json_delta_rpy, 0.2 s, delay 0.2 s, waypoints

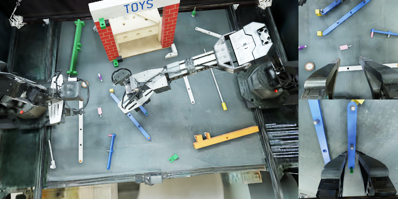R -48 39 24, 0 1 -100, 58 -81 -1, 13. L -61 240 131, 0 -50 -86, -100 0 0, 35. Camera -290 14 818, 32 -2 -95, -8 -100 -1

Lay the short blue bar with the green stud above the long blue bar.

{"right": {"position": {"x": -0.1, "y": -1.6, "z": -6.6}, "rotation": {"roll": -0.6, "pitch": 0.0, "yaw": -0.3}, "grip": 0.11}, "left": {"position": {"x": 0.2, "y": -0.1, "z": 0.0}, "rotation": {"roll": 0.0, "pitch": 0.1, "yaw": 0.1}, "grip": 0.59}}
